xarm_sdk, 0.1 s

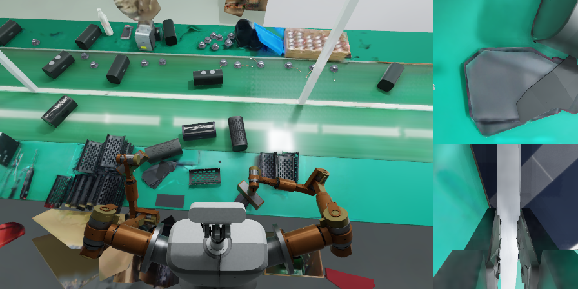R 245 -172 46, 0 -1 -100, 75 66 -1, 7. L 425 454 131, 27 0 -96, 62 -77 18, 84. Camera -94 -7 1410, 46 1 -89, 0 -100 -1
right.set_servo_cartesian([245.1, -171.9, 46.0, -179.6, 0.2, 131.0])
right.set_gripper_position(70)
left.set_servo_cartesian([425.1, 453.8, 131.4, 169.5, -11.9, 41.1])
left.set_gripper_position(850)

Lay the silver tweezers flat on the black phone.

right.set_servo_cartesian([242.2, -153.8, 43.0, -179.8, -0.2, 139.5])
right.set_gripper_position(0)
left.set_servo_cartesian([425.2, 453.8, 131.4, 169.4, -11.9, 41.1])
